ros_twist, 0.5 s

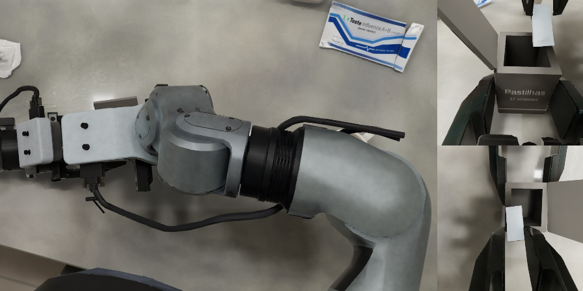R 189 82 83, -16 27 -95, 93 37 -5, 14. L 187 116 27, 37 -90 -22, -92 -38 0, 42. Camera 157 8 710, 10 -2 -99, 31 -95 5

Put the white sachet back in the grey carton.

right_twist: {linear: {x: 0.000, y: -0.001, z: 0.000}, angular: {x: 0.00, y: 0.00, z: 0.00}}
right_gripper: {position: 0.000}
left_twist: {linear: {x: 0.000, y: 0.000, z: 0.000}, angular: {x: 0.00, y: 0.00, z: 0.00}}
left_gripper: {position: 0.031}
